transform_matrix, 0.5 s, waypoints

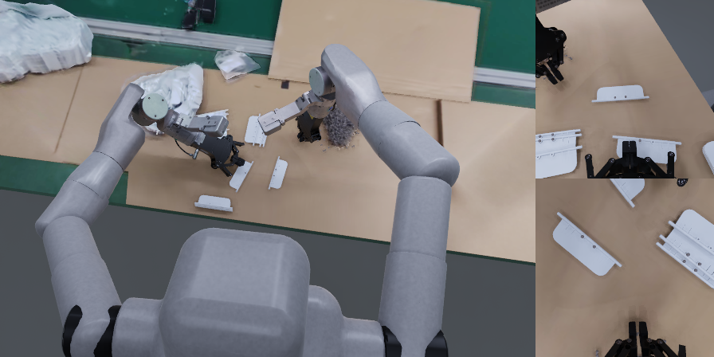R 515 -83 23, -10 18 -98, 88 48 0, 4. L 432 70 27, -22 -80 -56, -96 27 -1, 0. Camera -15 -25 1175, 34 2 -94, 7 -100 0
right matrix: -0.473 0.875 -0.101 0.515 0.856 0.484 0.180 -0.083 0.206 -0.001 -0.979 0.023; gripper: 0.004
left matrix: -0.155 -0.964 -0.218 0.432 -0.541 0.267 -0.797 0.070 0.826 -0.005 -0.563 0.027; gripper: 0.000

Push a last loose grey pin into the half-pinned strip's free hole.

right matrix: -0.340 0.938 -0.069 0.535 0.917 0.347 0.195 -0.094 0.206 0.003 -0.978 0.025; gripper: 0.000
left matrix: -0.155 -0.964 -0.218 0.432 -0.542 0.268 -0.796 0.070 0.826 -0.006 -0.564 0.027
